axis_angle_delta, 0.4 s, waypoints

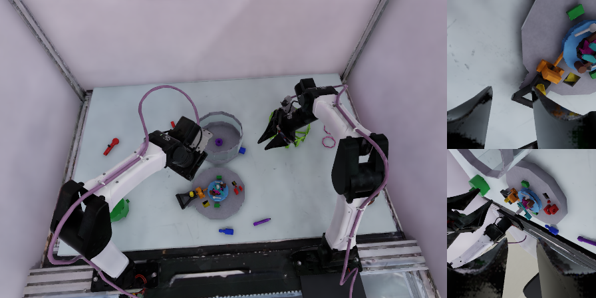R 358 -151 154, 2 71 -70, -37 -65 -67, 28. L 296 110 104, 28 -18 -94, -63 -77 -4, 41. Camera -91 5 923, 49 -2 -87, -7 -100 -1

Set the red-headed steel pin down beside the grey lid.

right position: 0.0 0.0 0.0; rotation: -0.15 0.97 0.17 0.1; gripper: 2.9
left position: 8.8 2.5 1.4; rotation: -0.12 -0.42 0.90 23.0; gripper: 4.2
